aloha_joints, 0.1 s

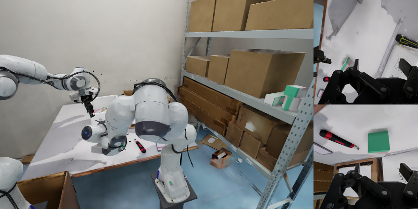R joints -22 -40 90 -154 -16 146 109, 317 -102 146, 64 -39 -66, 52 86 -1, 88. L joints -23 7 -12 -110 2 117 35, 483 50 276, 0 0 -100, 95 31 0, 88. Camera -607 -98 808, 86 -29 -41, -32 -95 0
[-0.406, 0.119, -0.212, -1.922, 0.031, 2.045, 0.610, 1.00, -0.379, -0.699, 1.569, -2.680, -0.276, 2.544, 1.902, 1.00]

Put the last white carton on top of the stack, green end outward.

[-0.406, 0.119, -0.212, -1.922, 0.031, 2.045, 0.610, 1.00, -0.425, -0.718, 1.617, -2.663, -0.285, 2.571, 1.918, 1.00]
